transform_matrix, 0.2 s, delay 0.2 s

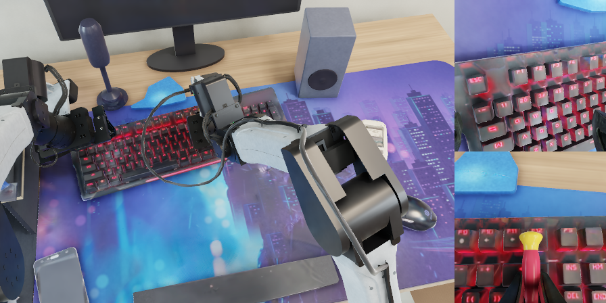R 545 -61 51, 73 11 -67, 14 -99 -1, 13. L 519 177 84, 42 -30 -85, -3 -95 32, 98. Camera -15 4 751, 56 -11 -82, -19 -98 0
right matrix: 0.668 0.140 0.731 0.545 0.086 -0.990 0.110 -0.061 0.739 -0.010 -0.674 0.051; gripper: 0.013
left matrix: 0.906 -0.030 0.423 0.519 0.109 -0.947 -0.302 0.177 0.410 0.319 -0.854 0.084; gripper: 0.098

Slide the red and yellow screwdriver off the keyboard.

right matrix: 0.657 0.140 0.741 0.554 0.086 -0.990 0.110 -0.069 0.749 -0.008 -0.663 0.082; gripper: 0.002
left matrix: 0.906 -0.030 0.423 0.519 0.109 -0.947 -0.302 0.177 0.410 0.320 -0.854 0.084
